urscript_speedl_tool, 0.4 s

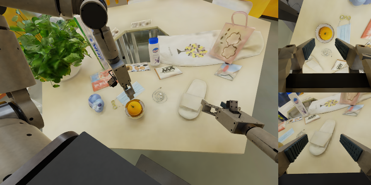R 229 490 254, -9 58 81, 97 25 -7, 75. L -117 415 294, 0 100 0, -49 0 87, 50. Base. Head 32 58. Camera 624, -14 81 57, 99 17 0

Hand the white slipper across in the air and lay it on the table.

speedl(in_tool([-0.040, -0.125, 0.087, 0.01, 0.34, 1.50]), a=5) # right
rq_move(1) # right
speedl(in_tool([0.000, 0.000, 0.000, 0.00, 0.00, 0.00]), a=5) # left
rq_move(87) # left
set_base([0.000, 0.000, 0.000])
set_head([0.00, 0.00])
